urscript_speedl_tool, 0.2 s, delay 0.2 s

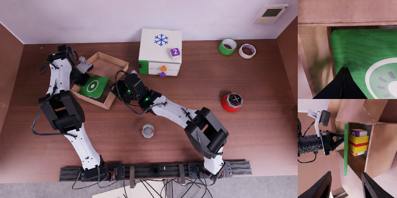R -172 736 329, -82 46 35, 43 89 -17, 45. L -344 817 402, 3 100 6, 92 0 -39, 0. Camera 894, 0 93 36, 100 0 0

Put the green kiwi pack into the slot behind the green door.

speedl(in_tool([-0.003, 0.000, 0.064, 0.02, 0.00, 0.05]), a=5) # right
rq_move(136) # right
speedl(in_tool([0.000, 0.000, 0.000, 0.00, 0.00, 0.00]), a=5) # left
rq_move(255) # left
